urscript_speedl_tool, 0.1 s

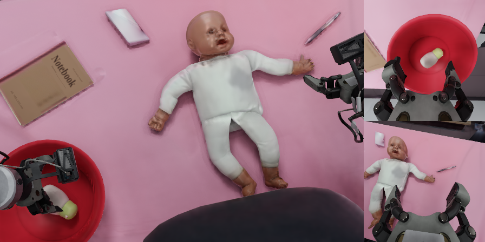R 326 826 328, -34 59 74, 90 -2 43, 121. L -291 909 69, 28 95 10, 30 2 -96, 102. Camera 1038, 0 97 24, 100 0 0

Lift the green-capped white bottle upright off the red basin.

speedl(in_tool([0.000, 0.000, 0.000, 0.00, 0.00, 0.00]), a=5) # right
rq_move(0) # right
speedl(in_tool([-0.001, 0.063, 0.054, -0.10, -0.33, 0.62]), a=5) # left
rq_move(115) # left
